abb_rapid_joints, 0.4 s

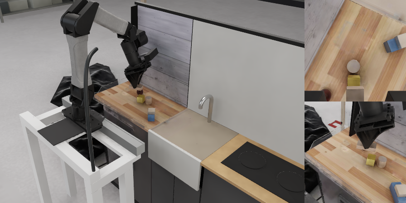R joints 5 91 60 -50 23 68, 286 -1 85, 16 -37 -92, -90 -43 1, 24. Camera -515 -940 714, 60 62 -50, 72 -69 0
MoveAbsJ [5.2,91.5,59.7,-50.2,22.5,67.9], vmax, fine, tool0;
g_MoveTo 24.2;

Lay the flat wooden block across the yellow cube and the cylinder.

MoveAbsJ [5.6,91.9,61.4,-51.7,22.8,67.8], vmax, fine, tool0;
g_MoveTo 0.0;
